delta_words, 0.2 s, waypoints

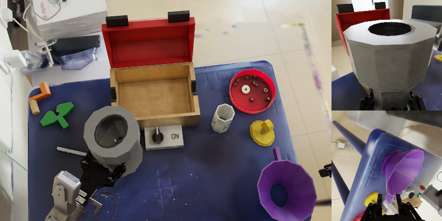R 374 868 189, -63 77 -7, -66 -58 -47, 25. L -123 860 226, 52 18 83, 85 -1 -53, 54. Camera 988, 0 93 36, 100 0 0

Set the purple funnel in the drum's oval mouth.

R down 1 near 1 tipaway 0 close 1 L right 1 up 1 tipaway 0 close 16
